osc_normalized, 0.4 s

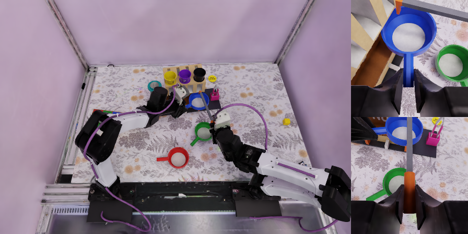R 242 -136 162, 92 22 -31, 27 -96 12, 18. L 367 -13 121, 47 -79 -41, -86 -51 0, 16. Camera -180 15 967, 50 2 -86, 0 -100 -2

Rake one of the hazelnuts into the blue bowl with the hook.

[0.051, 0.036, 0.026, -0.013, 0.013, -0.024, 1.00, 0.000, 0.000, 0.000, 0.000, 0.000, 0.000, 1.00]
